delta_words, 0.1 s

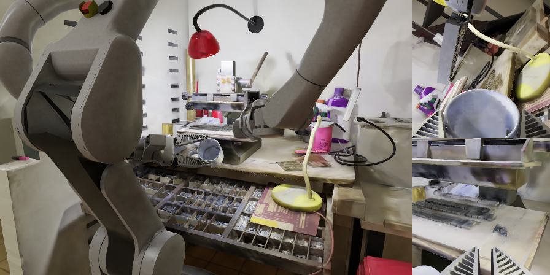R 123 174 920, -5 27 96, 100 1 5, 13. L -1 236 888, 97 9 23, 5 84 -53, 83. Camera 320, 0 21 98, 100 1 0

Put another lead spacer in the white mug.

R right 26 away 28 tipaway 3 ccw 1 tipright 1 L right 0 tipaway 0 close 40
